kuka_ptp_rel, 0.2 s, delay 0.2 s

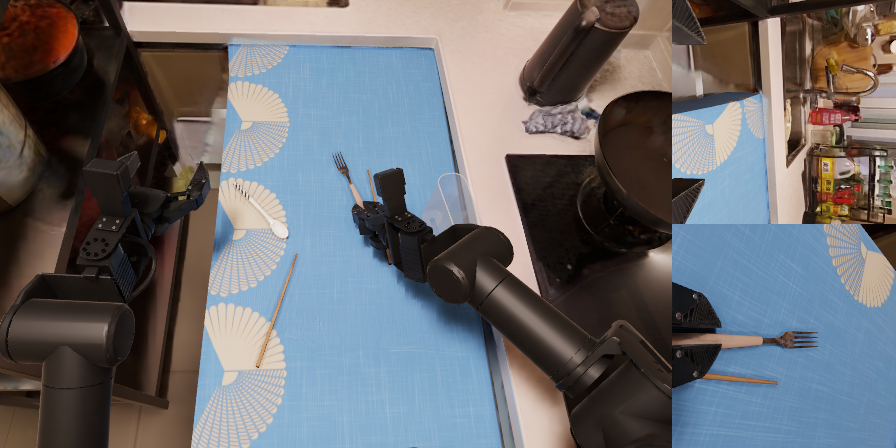R joints -37 -36 55 -85 -62 32 -21, 592 -137 19, 68 26 -69, 35 -94 0, 16. L joints -2 9 0 -118 9 42 -6, 591 214 204, 95 -17 -27, -17 -99 3, 108. Camera 148 -1 843, 44 -8 -89, -3 -100 7

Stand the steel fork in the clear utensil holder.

R: PTP_REL {A1 0.39, A2 -0.98, A3 -2.40, A4 -2.18, A5 -3.38, A6 0.25, A7 -2.54}
R: GRIP(0.0)
